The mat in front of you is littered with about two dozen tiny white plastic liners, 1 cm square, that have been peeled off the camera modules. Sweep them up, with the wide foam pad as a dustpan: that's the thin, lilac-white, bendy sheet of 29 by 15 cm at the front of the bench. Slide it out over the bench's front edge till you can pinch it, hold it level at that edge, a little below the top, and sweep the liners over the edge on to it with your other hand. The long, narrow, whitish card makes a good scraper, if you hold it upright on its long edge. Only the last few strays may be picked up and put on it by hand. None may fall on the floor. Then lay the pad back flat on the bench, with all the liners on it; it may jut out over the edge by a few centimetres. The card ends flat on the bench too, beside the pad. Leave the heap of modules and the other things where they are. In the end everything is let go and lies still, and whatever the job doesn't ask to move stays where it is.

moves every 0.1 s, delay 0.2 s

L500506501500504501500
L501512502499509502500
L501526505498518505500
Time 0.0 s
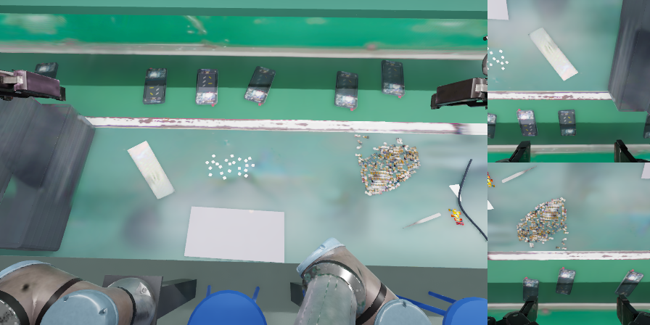C566 R594589313502588548400500503087 L411591318500588547400499502087

L502538507497527507500
L502551510497536509500
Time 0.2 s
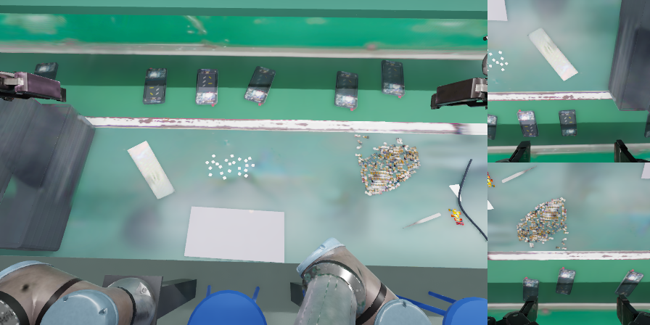C566 R594589313502588548400500503087 L411592319501588547400498506087

L503561511496543511500
L503567512496548512500
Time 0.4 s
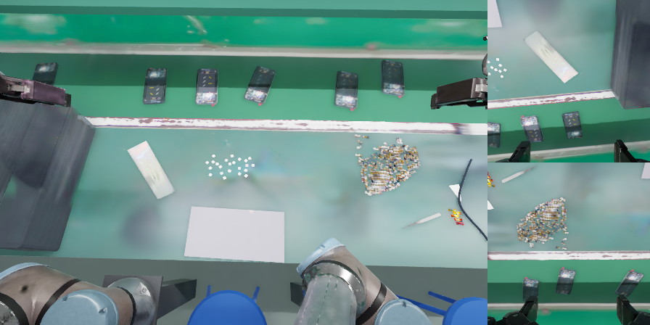C566 R594589313502588548400500503087 L411597320503589546402494518087

L503571513496551512500
L502573513495552512500
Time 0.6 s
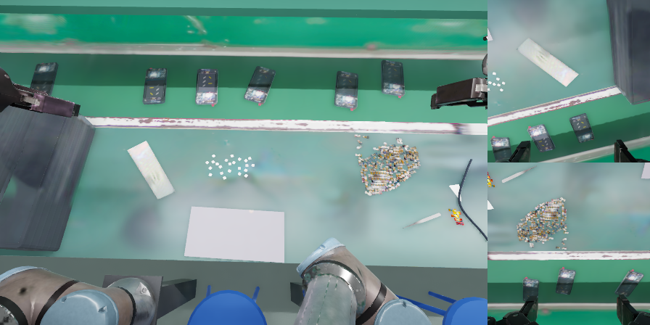C566 R594589313502588548400500503087 L412605321507590543407490536087

L502574513495553513500
L502575513495553513500
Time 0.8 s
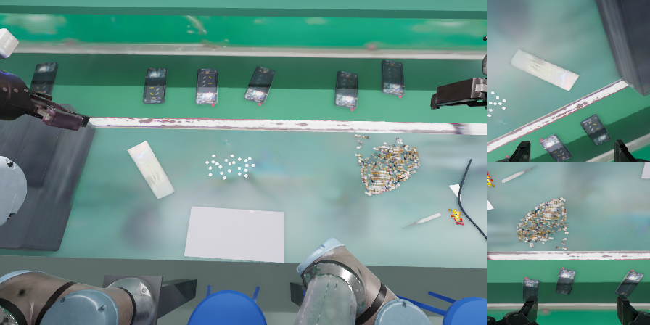C566 R594589313502588548400500503087 L412613323511591539418486555087

L502575512495553513500
L502575512495553513500
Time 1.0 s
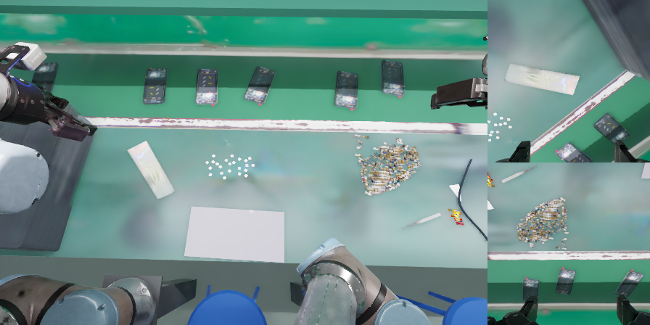C566 R594589313502588548400500503087 L412622324514593534433484572087

L502575512495553513500
L502575512495553512500
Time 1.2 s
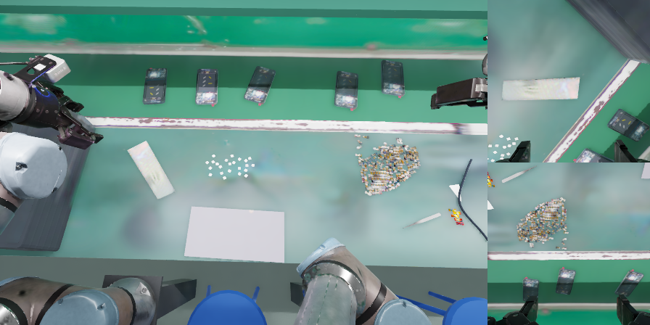C566 R594589313502588548400500503087 L413631326516594529451482585087

L502575512495554512500
L502575513495554512500
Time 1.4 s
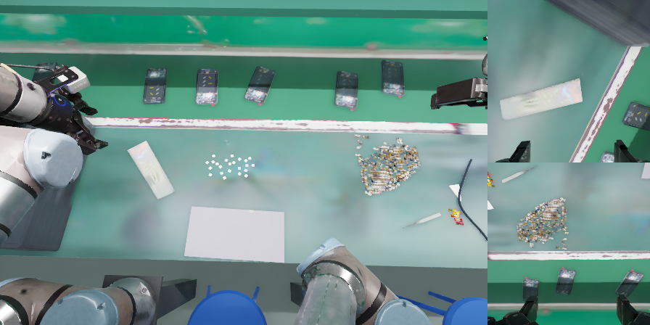C566 R594589313502588548400500503087 L413640327517596523472482594087

L502575513495554513500
L502575513495553513500
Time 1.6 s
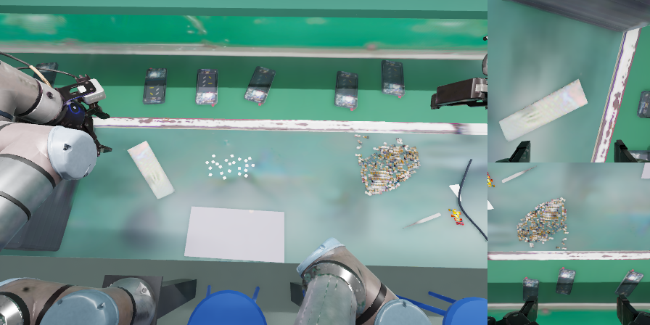C566 R594589313502588548400500503087 L413648329516597518495483598087

L501575513495553513500
L501573512495552513500
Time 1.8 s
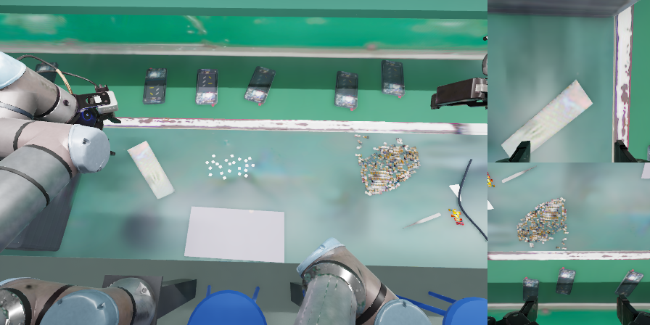C566 R594589313502588548400500503087 L413657331514598512518485597087

L501571512495551513500
L501563510496545511500
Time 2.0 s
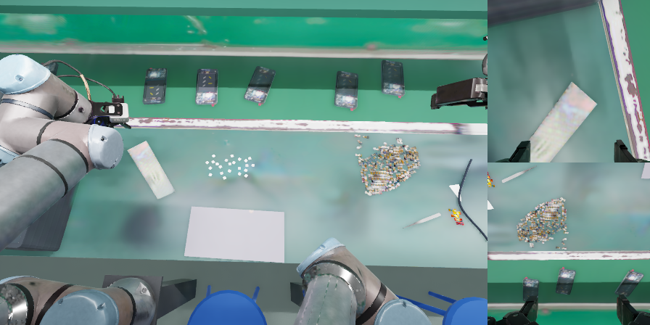C566 R594589313502588548400500503087 L414666332511599508539489591087

L501556509496540510500
L501545507497532508500
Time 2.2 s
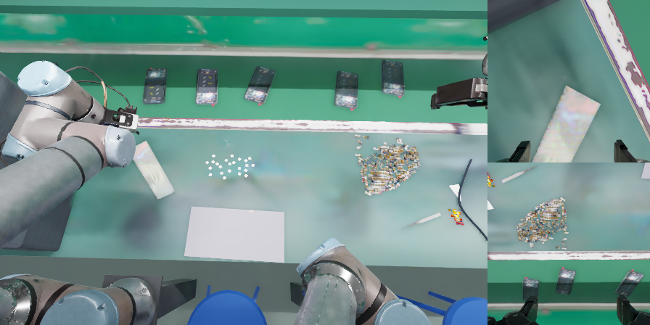C566 R594589313502588548400500503087 L414674334507600504558493581087

L501536506498526506500
L500524504498517504500
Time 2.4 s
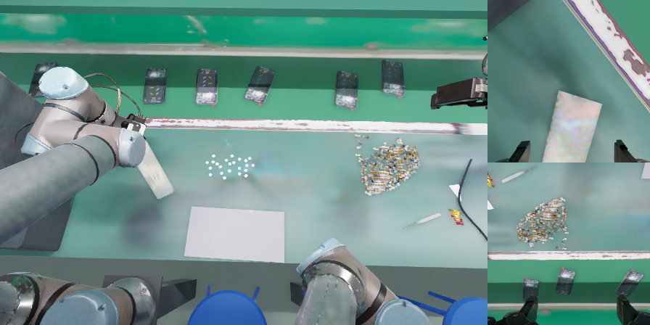C566 R594589313502588548400500503087 L414681335503600502570496571087

L500515502499511502500
L500509501499506501500
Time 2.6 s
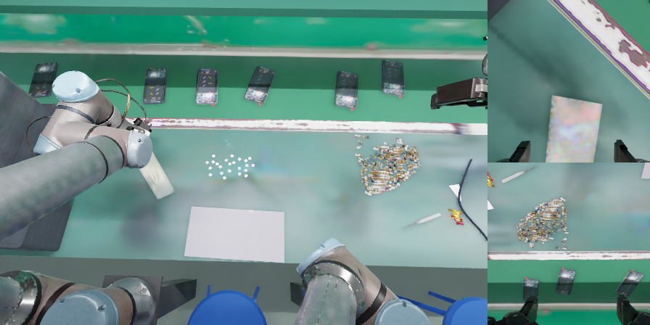C566 R594589313502588548400500503087 L414685336501600501577499564087

L500505500
L500503500
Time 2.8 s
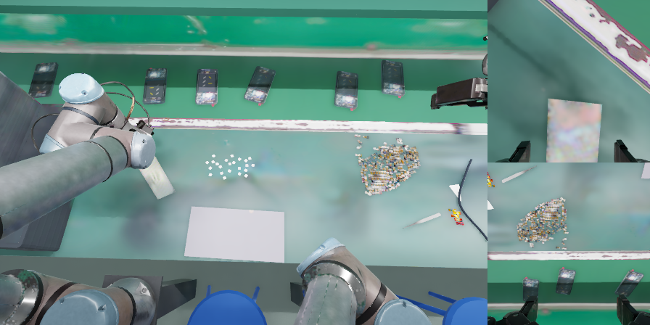C566 R594589313502588548400500503087 L414686336501600500579500561087

hold
hold
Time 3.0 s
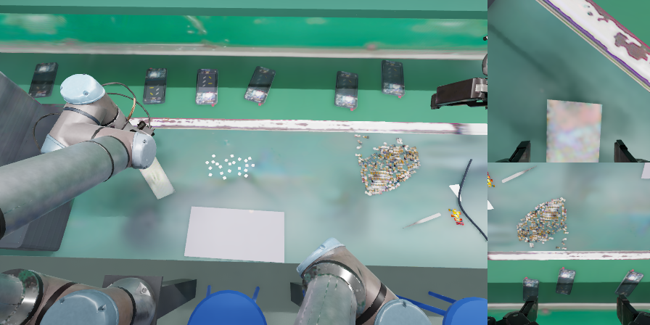C566 R594589313502588548400500503087 L414687336500600500580500560087

hold
hold
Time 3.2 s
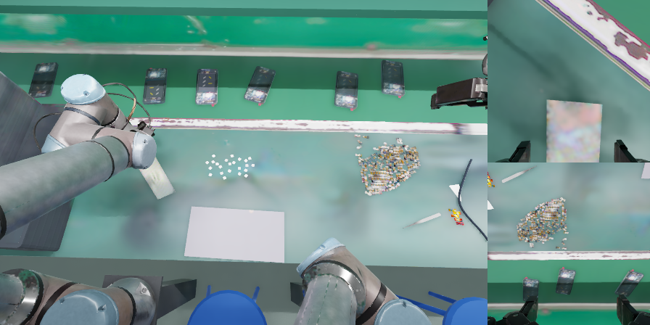C566 R594589313502588548400500503087 L414687336500600500580500560087

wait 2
L502504498
L505509497500501500500
L507515495
L509521494500502500500
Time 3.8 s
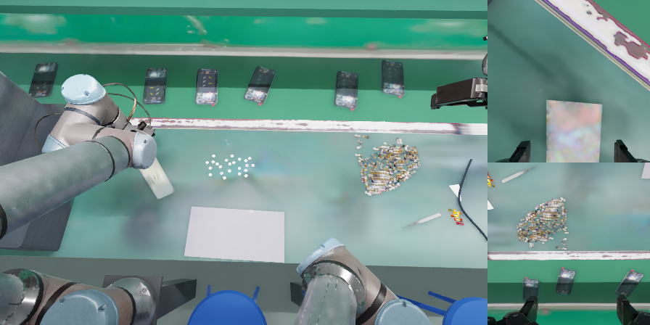C566 R594589313502588548400500503087 L414687336500600500580500559087

L507520495
L505519496
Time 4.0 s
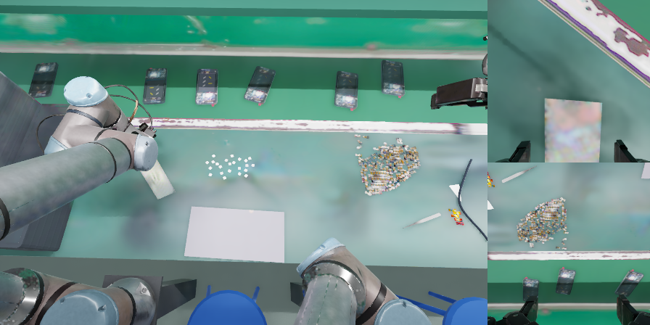C566 R594589313502588548400500503087 L415689335500600500581500559087

L502513497500501500494
L501509498500501500494
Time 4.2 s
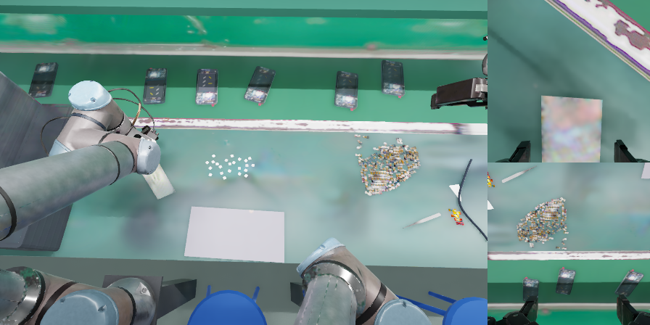C566 R594589313502588548400500503087 L416692335500600500581500558087

L500505499500500500488
L500502499500500500488
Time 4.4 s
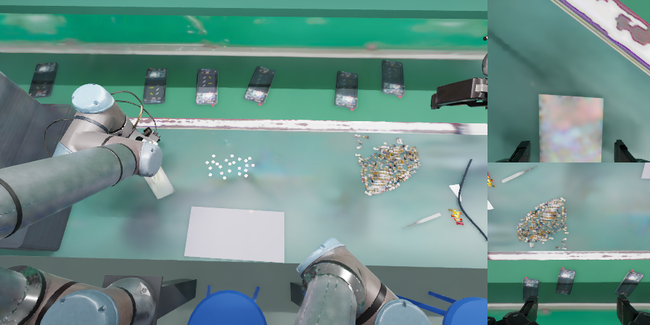C566 R594589313502588548400500503087 L416693334500600500581500558087

L500501500500500500487
L500501500500500500489
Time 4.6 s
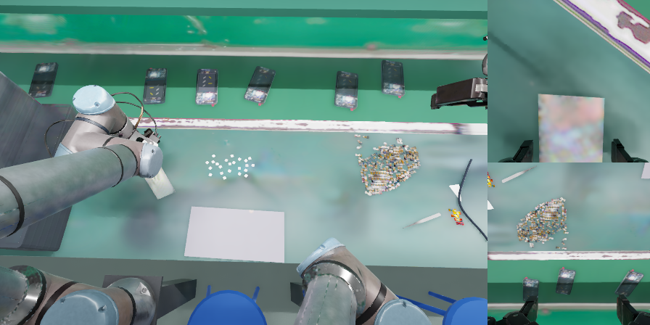C566 R594589313502588548400500503087 L416694334500600500582500558082

L500500500500500500460
L500500499500500500460
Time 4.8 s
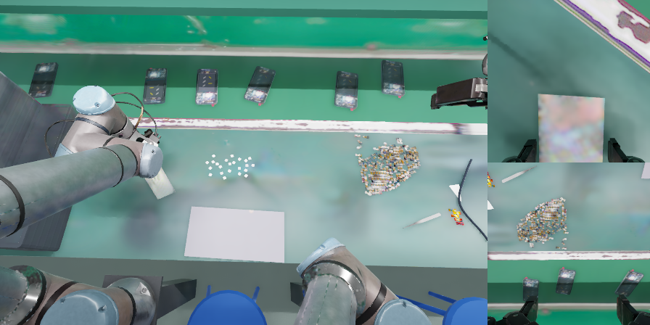C566 R594589313502588548400500503087 L416694334500600500582500558076

L500500499500500500460
L500500500500500500460
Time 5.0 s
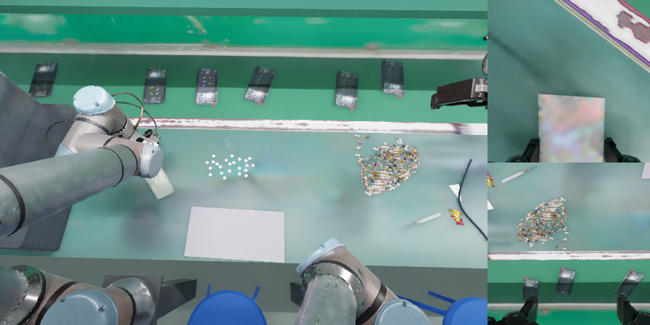C566 R594589313502588548400500503087 L416694334500600500582500558070

L500500500500500500460
L500500500500500500460
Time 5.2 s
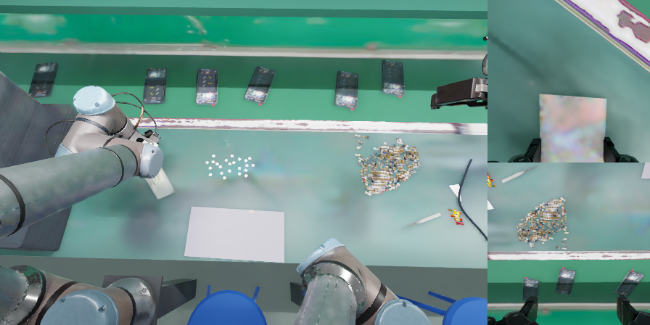C566 R594589313502588548400500503087 L416694334500600500582500558067

R495504499499503501460 L505492500500500500460
R489508498499506501460 L510484500
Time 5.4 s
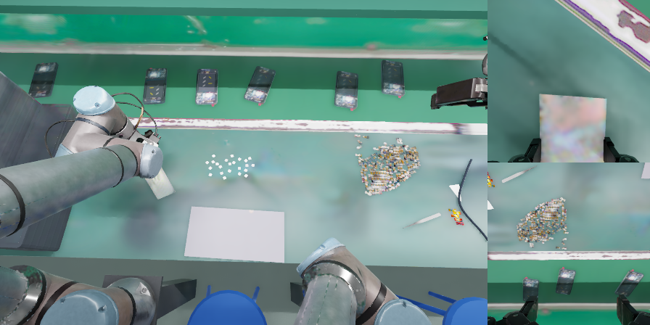C566 R594589313502588548400500503087 L416694334500600500582500558067

R477517495497512503460 L523466499
R467525492496517504490 L535449499501498500490
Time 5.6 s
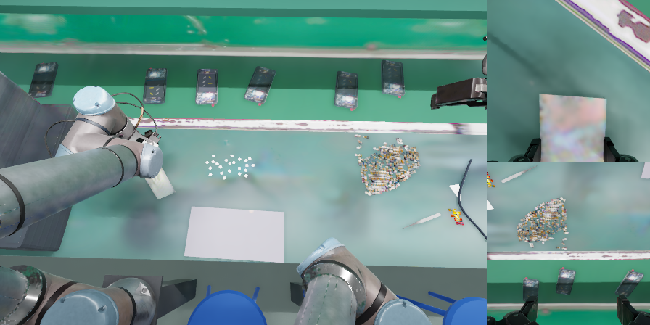C566 R593590313502588548400500504087 L417694334500600500582500558067

R453535489494524506460 L553443491505486497490
R443543486493529508465 L567441484509474495490
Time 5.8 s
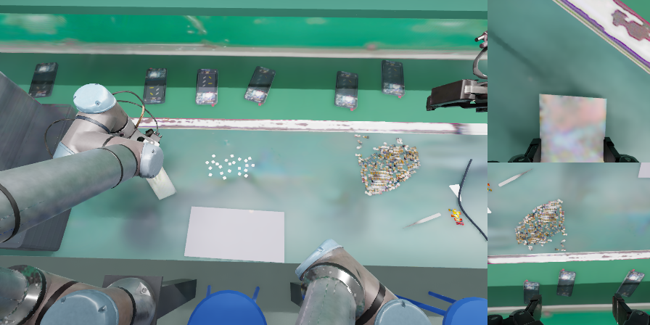C566 R591592313503588547400499509064 L420690334500600500581500558067

R436549485492533509480 L577451475513460491490
R431552483491536509482 L581463467516449489490
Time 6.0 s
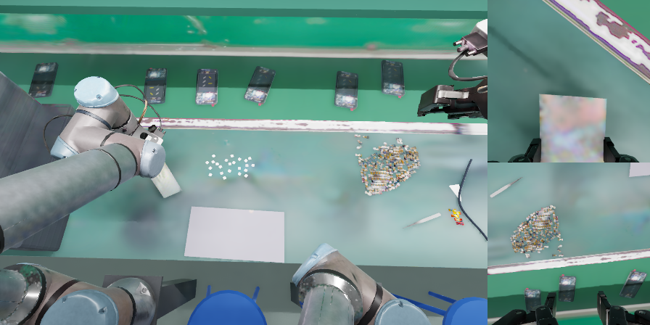C566 R585596311505590544402496519047 L426682333501600502578498562067

R428554483491537509486 L582473463519442487490
R427555482491538509494 L582479461520438486490
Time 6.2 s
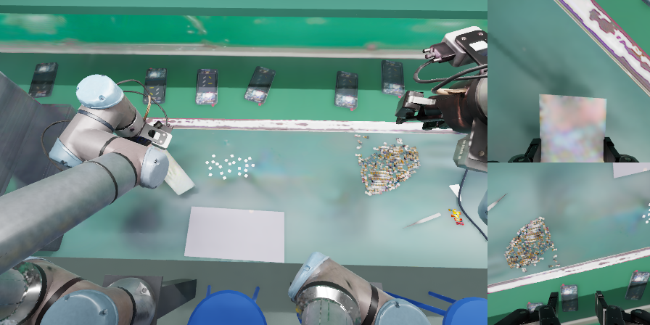C566 R577602310507592540406493533035 L436676330504600508566492575067

R426555482491538509500 L585482458527439484490
R426556482491538509500 L586484456532442484490
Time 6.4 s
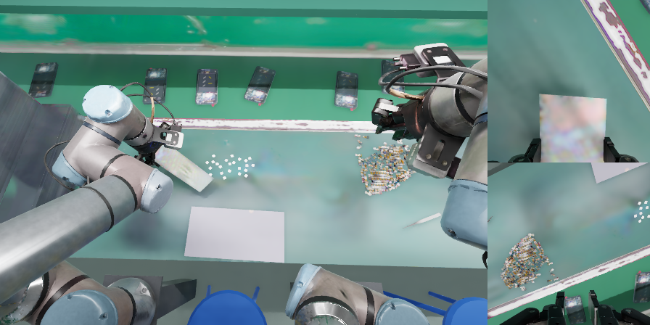C566 R568609308509593534413491548029 L445674325505599516547483587067

R444542486493529507500 L573487463529453486490
R443543486493529507500 L575487460541461486490
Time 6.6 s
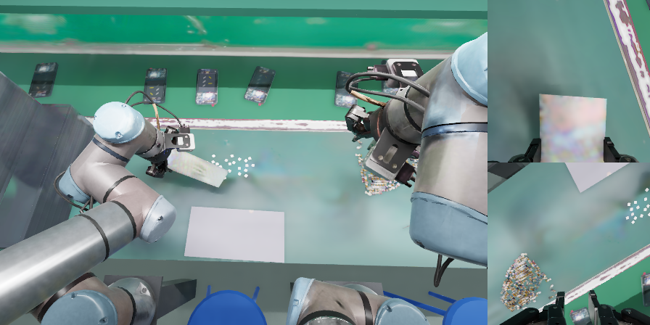C566 R559615306510595529422490561029 L453672321505597525527475593067

R442543485492530507500 L576489459550468488490
R454535488494524506500 L564489466546477490490
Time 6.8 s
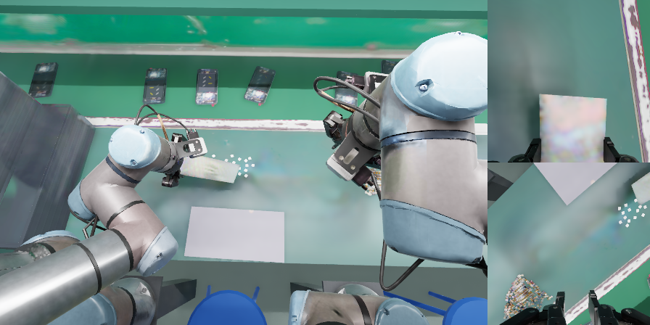C566 R552620304511596525431489571029 L460671317502593536510464593067

R449538487493526507500 L563490466554487493490
R445542486493528507500 L562490466560495497490
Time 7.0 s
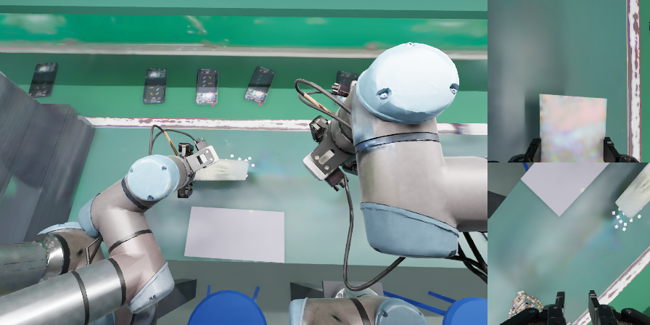C566 R545625303510597521440490579029 L467671313499587549498451587067

R455534489494523506500 L552490472552500498490
R449538488493526506500 L552490472555505501490
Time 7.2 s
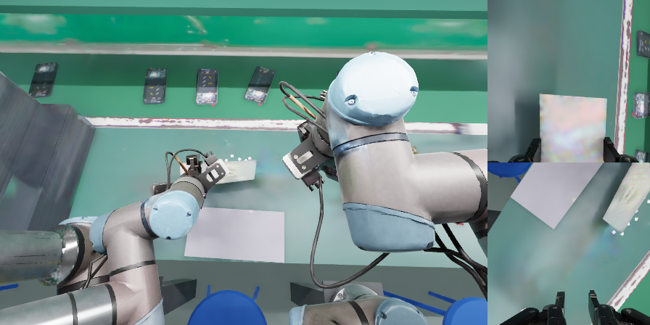C566 R540630301510598517449490585029 L473671309495577564492436576067

R463528491495519505500 L543490477546507501490
R455533489494523506500 L543491476547509504490
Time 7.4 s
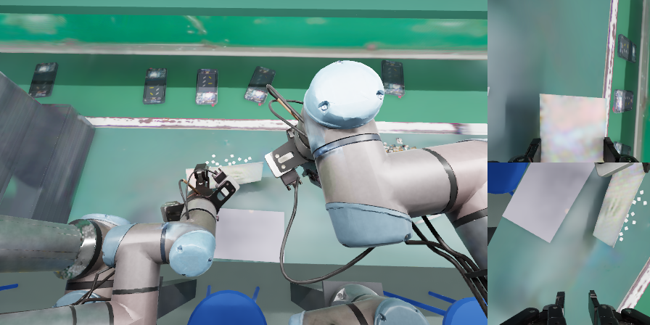C566 R534634300509599513458491590029 L478670306493563578492422562067

R466525491495517504500 L535492480538509504490
R460530490495520505500 L535493479537509505490
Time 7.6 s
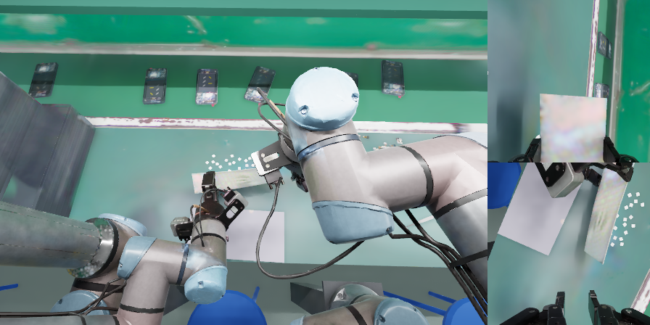C566 R529638299508599510467493594029 L482669304494546588494411546067

R456533489494522506500 L533494479537508505490
R455533489494523506500 L529495481532507505490
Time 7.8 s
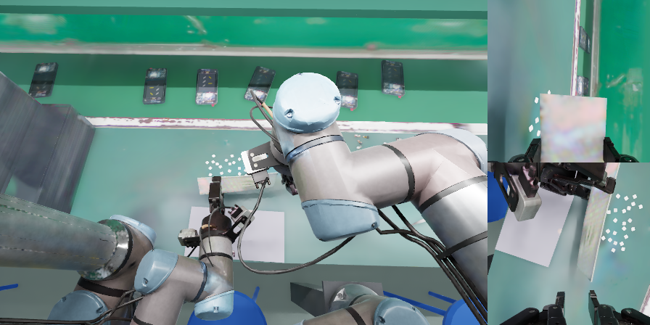C566 R524641298506600508474494596029 L486669301497531595498405531067

R456533489494522506500 L525497484528505504490
R463528491495519505500 L518498488519504503490
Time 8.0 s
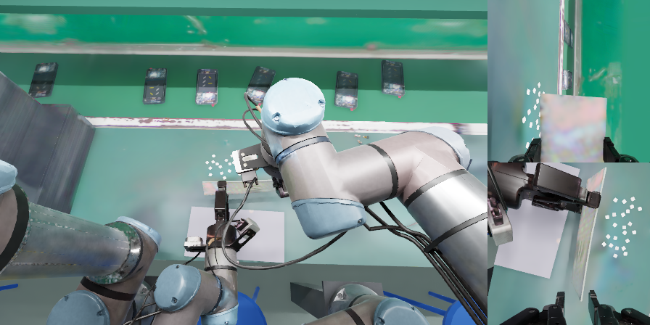C566 R519645297504600505483496599029 L490668299499517599500401517067

R470523492496515504500 L512499492512503502490
R479516495497510502500 L507499495506502501490
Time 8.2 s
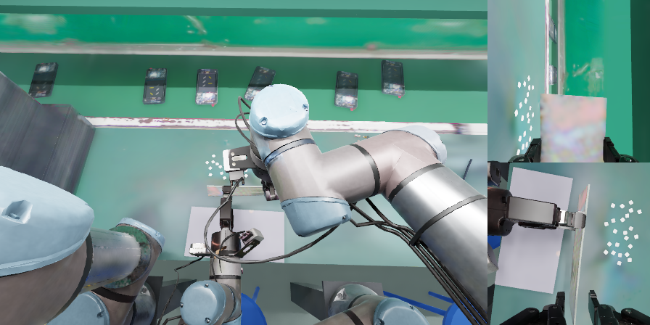C566 R514649295502600502493498600029 L492668297501506600502400506067

R487510496498506501500 L504500498503501501490
R493506498499504501500 L502500499
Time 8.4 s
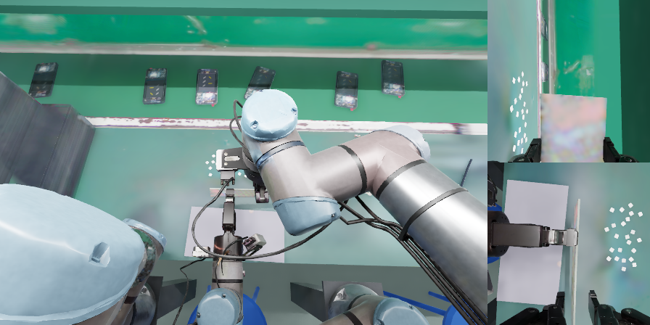C566 R510651295501600501499499600029 L494667296502501600503400501067

R496503499
R498501500
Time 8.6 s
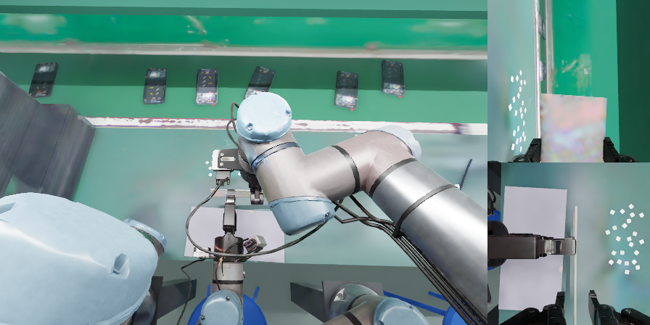C566 R509652294500600500501500600029 L494667296502500600503400500067

hold
hold
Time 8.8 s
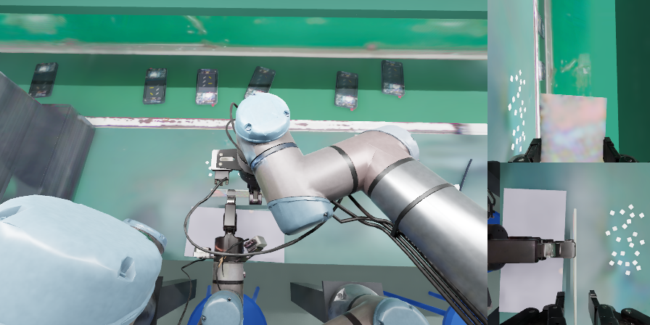C566 R509652294500600500502500600029 L494667296502500600504400500067

hold
hold
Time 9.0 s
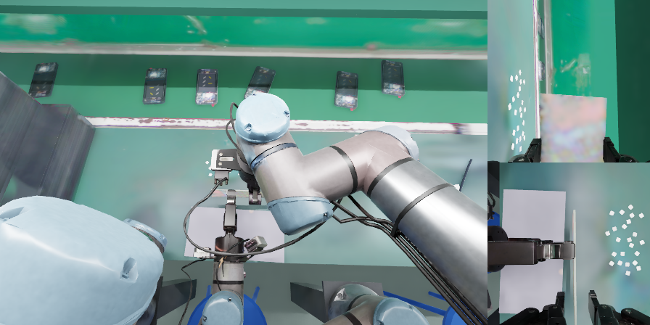C566 R509653294500600500502500600029 L494667296502500600504400500067

R500508500500499500492
R500516499500499500492
R500528499500499500492
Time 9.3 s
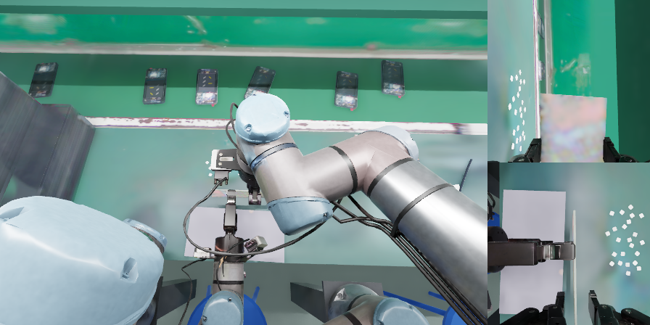C566 R508653294500600500502500600029 L494667296502500600504400500067

R500537499
R500537500
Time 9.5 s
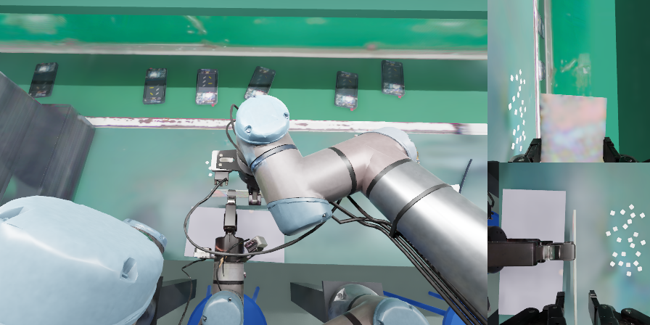C566 R508655294500600500502500600026 L494667296502500600504400500067

R500535500
R500525500
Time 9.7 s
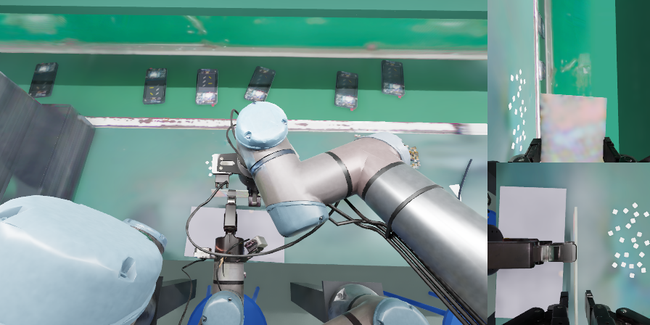C566 R508660294500600500502500600021 L494667296502500600504400500067

R500516500
R500508500500500500478
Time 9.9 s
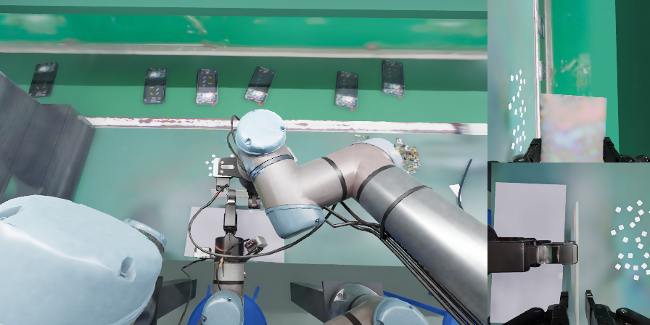C566 R508664294500600500502500600021 L494667296502500600504400500067

R500504500500500500478
R500501500500500500478
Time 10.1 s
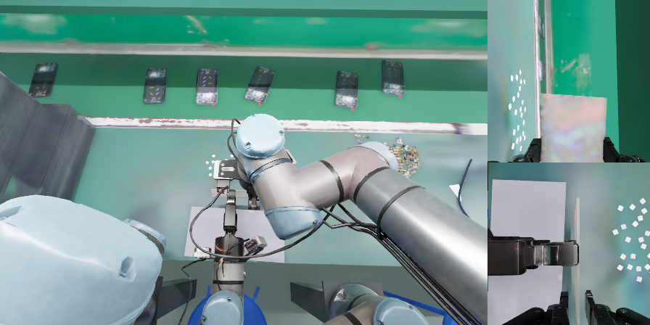C566 R508665294500600500502500600021 L494667296502500600504400500067

hold
R500499500500500500486
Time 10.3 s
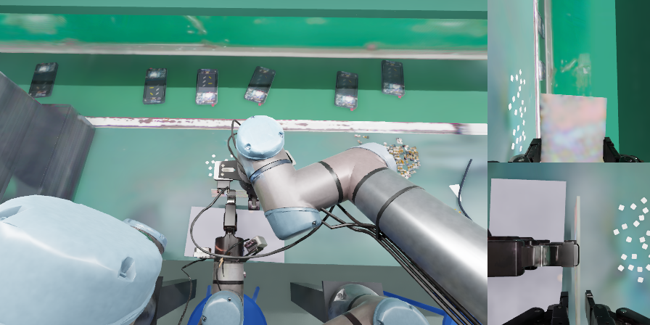C566 R508666294500600500502500600014 L494667296502500600504400500067

hold
hold
